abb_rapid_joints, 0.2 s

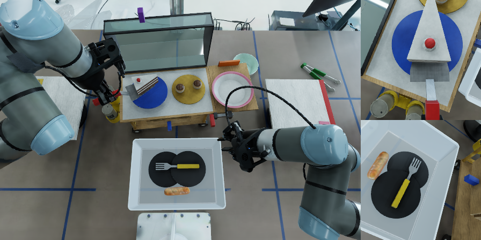R joints 23 -84 122 -54 100 -36, 326 -172 180, 21 43 -88, 87 34 37, 33. L joints -46 -125 -115 -74 -121 5, 464 182 270, 5 -9 -99, -90 -43 0, 17. Camera 177 -26 811, 35 -1 -94, -2 -100 0
T_ROB_R: MoveAbsJ [22.7,-83.6,122.0,-53.9,99.6,-36.1], vmax, fine, tool0;
T_ROB_R: g_MoveTo 33.3;
T_ROB_L: MoveAbsJ [-46.0,-124.7,-114.5,-74.3,-121.2,4.9], vmax, fine, tool0;
T_ROB_L: g_MoveTo 16.5;

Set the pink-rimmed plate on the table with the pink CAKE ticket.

T_ROB_R: MoveAbsJ [29.6,-86.2,116.4,-40.0,103.7,-46.0], vmax, fine, tool0;
T_ROB_R: g_MoveTo 34.0;
T_ROB_L: g_MoveTo 0.4;
